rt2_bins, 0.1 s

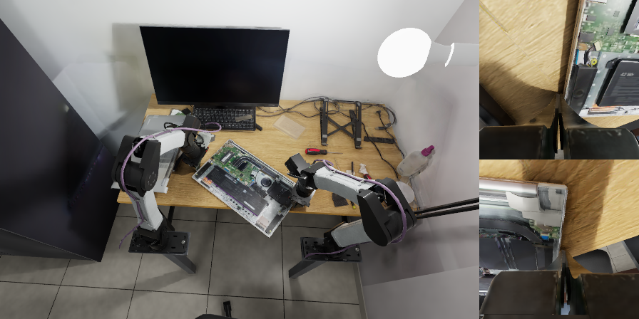R 164 -195 14, 12 -6 -99, -50 -86 0, 0. L 311 212 16, 16 -22 -96, -50 -86 12, 0. Camera -198 17 945, 51 2 -86, 4 -100 1

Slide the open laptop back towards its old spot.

0 134 126 128 127 129 134 255 125 128 128 128 128 135 255
